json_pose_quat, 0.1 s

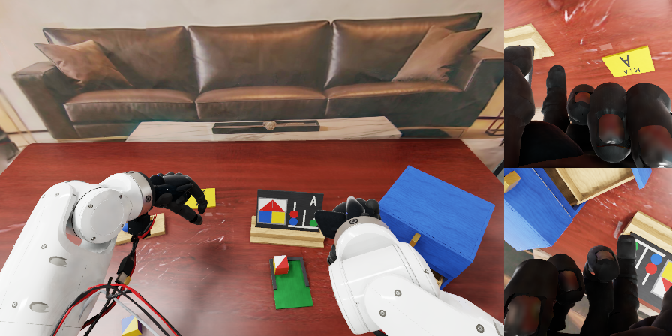R 451 -179 129, -8 3 -100, -90 43 9, 40, tips -59 -130 167, -31 -175 165, -30 -151 102, -14 -149 95, -3 -130 70. L 537 108 127, -16 -63 -76, 97 2 -22, 23, tips -23 140 199, -9 161 188, -1 133 118, 2 131 100, 14 126 83. Camera 165 -9 616, 73 1 -68, 1 -100 0
{"right": {"position": [0.451, -0.179, 0.129], "rotation": [0.026, 0.531, -0.846, -0.035], "gripper": 0.040, "thumb": [-0.059, -0.130, 0.167], "index": [-0.031, -0.175, 0.165], "middle": [-0.030, -0.151, 0.102], "ring": [-0.014, -0.149, 0.095], "little": [-0.003, -0.130, 0.070]}, "left": {"position": [0.537, 0.108, 0.127], "rotation": [0.163, 0.629, 0.695, -0.307], "gripper": 0.023, "thumb": [-0.023, 0.140, 0.199], "index": [-0.009, 0.161, 0.188], "middle": [-0.001, 0.133, 0.118], "ring": [0.002, 0.131, 0.100], "little": [0.014, 0.126, 0.083]}}

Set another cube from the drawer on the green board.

{"right": {"position": [0.440, -0.209, 0.131], "rotation": [0.030, 0.463, -0.885, -0.041], "gripper": 0.044}, "left": {"gripper": 0.026, "thumb": [-0.022, 0.140, 0.199], "little": [0.014, 0.126, 0.084]}}
